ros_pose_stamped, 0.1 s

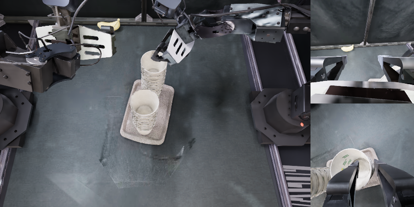R 122 -34 212, 15 65 -75, 88 -43 -19, 24. L 112 110 310, 84 -21 -49, -18 -98 11, 62. Camera -244 0 711, 40 -5 -92, -2 -100 5
right_pose: {position: {x: 0.1220, y: -0.0341, z: 0.2123}, orientation: {x: -0.808, y: -0.468, z: -0.244, w: 0.260}}
right_gripper: {position: 0.0242}
left_pose: {position: {x: 0.1119, y: 0.1102, z: 0.3101}, orientation: {x: 0.863, y: -0.050, z: 0.494, w: 0.093}}
left_gripper: {position: 0.0620}

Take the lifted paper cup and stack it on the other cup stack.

right_pose: {position: {x: 0.1232, y: -0.0313, z: 0.2487}, orientation: {x: -0.803, y: -0.466, z: -0.256, w: 0.270}}
right_gripper: {position: 0.0252}
left_pose: {position: {x: 0.1119, y: 0.1101, z: 0.3101}, orientation: {x: 0.863, y: -0.050, z: 0.494, w: 0.092}}
left_gripper: {position: 0.0634}
